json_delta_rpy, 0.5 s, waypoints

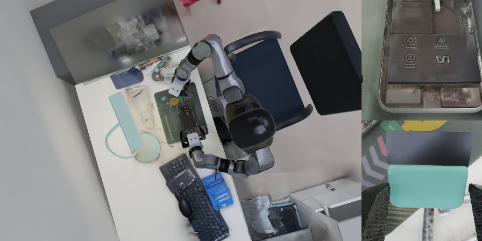R 159 -266 82, 26 23 -94, 65 -76 -1, 44. L 186 -70 30, -13 -81 -57, -99 14 2, 82. Camera 242 -58 1486, -2 -5 -100, -92 40 0

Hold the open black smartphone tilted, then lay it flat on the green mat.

{"right": {"position": {"x": 1.1, "y": -1.2, "z": 0.6}, "rotation": {"roll": 0.8, "pitch": -1.0, "yaw": -2.5}, "grip": 0.37}, "left": {"position": {"x": 2.7, "y": -1.7, "z": -0.8}, "rotation": {"roll": 0.0, "pitch": -0.8, "yaw": 0.0}}}
